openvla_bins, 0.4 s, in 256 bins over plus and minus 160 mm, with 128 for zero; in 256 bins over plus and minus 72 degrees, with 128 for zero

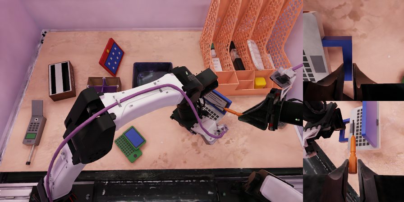R 279 43 565, -75 -19 63, 65 -38 66, 13. L 118 79 676, 28 62 73, -72 64 -27, 14. Camera 701, 0 -48 -88

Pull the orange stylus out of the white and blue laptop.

128 128 128 128 128 128 0 125 151 143 127 125 133 0
